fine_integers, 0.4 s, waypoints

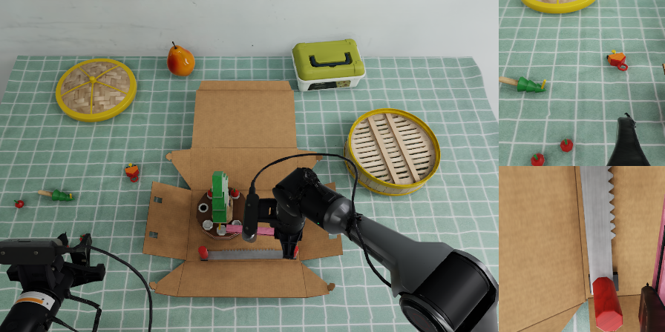R 260 -83 70, 1 -1 -100, 100 -8 1, 15. L 200 299 203, 85 0 -52, 0 -100 -1, 35. Camera 0 -3 851, 47 0 -88, 0 -100 0
25970,-8307,6996,23020,21189,16,1471,20002,29853,20349,-27377,101,-15360,3490

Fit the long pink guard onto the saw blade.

25932,-6464,5408,22069,22058,62,0,19948,29847,20256,-27408,111,-15390,3584
